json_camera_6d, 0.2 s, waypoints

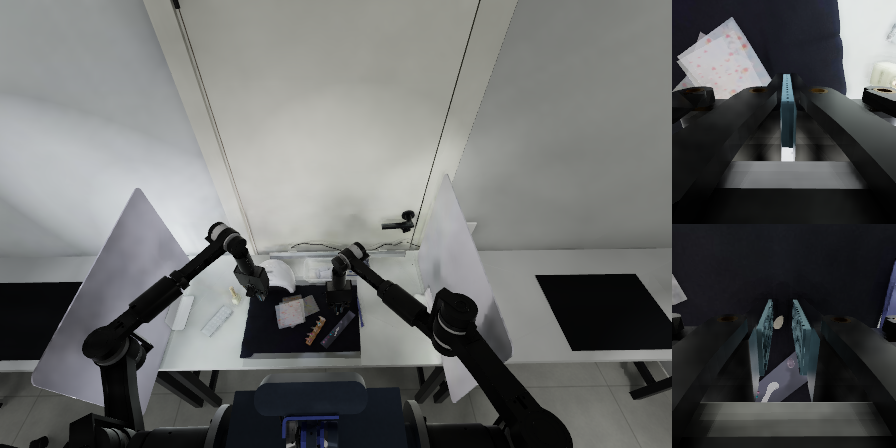R 9 340 1271, 0 61 79, 100 -7 5, 14. L -277 272 1184, 2 60 80, -97 -18 16, 0. Camera 1206, 0 -66 -75
{"right": {"position": [0.009, 0.340, 1.271], "rotation": [-0.085, -0.789, 0.608, 0.996, -0.066, 0.055], "gripper": 0.014}, "left": {"position": [-0.277, 0.272, 1.184], "rotation": [-0.240, 0.776, -0.583, -0.971, -0.179, 0.161], "gripper": 0.000}}

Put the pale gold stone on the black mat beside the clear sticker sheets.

{"right": {"position": [0.011, 0.340, 1.270], "rotation": [0.071, -0.794, 0.604, 0.997, 0.048, -0.053], "gripper": 0.017}, "left": {"position": [-0.277, 0.272, 1.185], "rotation": [-0.239, 0.776, -0.583, -0.971, -0.178, 0.161], "gripper": 0.000}}
